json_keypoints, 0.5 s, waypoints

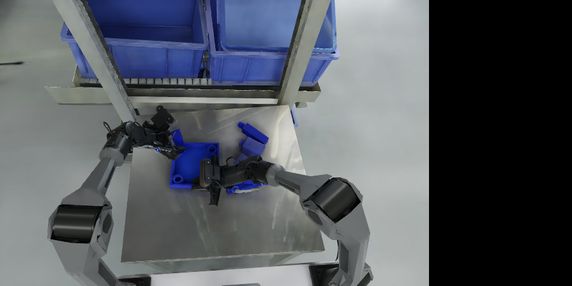R 304 88 30, 6 81 -58, -100 8 1, 6. L 438 155 86, 36 -44 -82, 79 61 2, 62. Camera -7 32 849, 49 -1 -87, -6 -100 -2
{"right": {"points": [297.1, -8.7, 100.2, 317.4, 87.5, 30.1, 291.4, 89.5, 30.3]}, "left": {"points": [395.0, 208.0, 184.3, 470.5, 179.8, 86.3, 405.6, 130.1, 84.8]}}

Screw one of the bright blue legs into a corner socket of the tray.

{"right": {"points": [298.8, -9.6, 100.7, 316.5, 86.7, 30.7, 296.6, 88.3, 30.7]}, "left": {"points": [374.8, 179.2, 203.6, 462.0, 177.6, 111.4, 423.3, 105.1, 112.8]}}
